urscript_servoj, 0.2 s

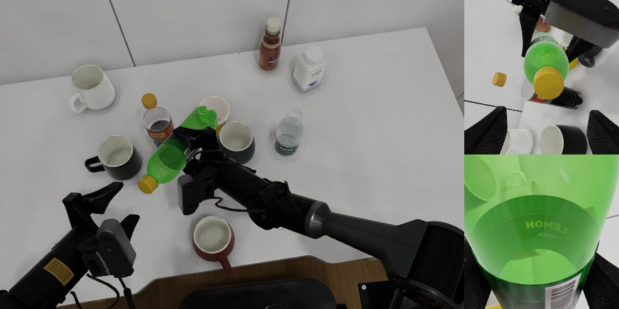R joints 51 98 -61 29 -20 -93, 350 70 208, 70 65 -28, 46 -12 88, 59. L joints -35 42 -49 2 37 61, 226 168 280, 72 -51 -46, -62 -18 -76, 60. Camera 27 19 895, 39 -6 -92, -14 -99 0
servoj([0.8843, 1.7126, -1.0697, 0.5050, -0.3429, -1.6200]) # right
rq_move(104) # right
servoj([-0.6172, 0.7413, -0.8504, 0.0264, 0.6411, 1.0629]) # left
rq_move(101) # left

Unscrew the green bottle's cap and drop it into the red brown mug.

servoj([0.8991, 1.7194, -1.0778, 0.5536, -0.3664, -1.6687]) # right
rq_move(206) # right
servoj([-0.6127, 0.7587, -0.8647, 0.0000, 0.6196, 1.1029]) # left
rq_move(102) # left
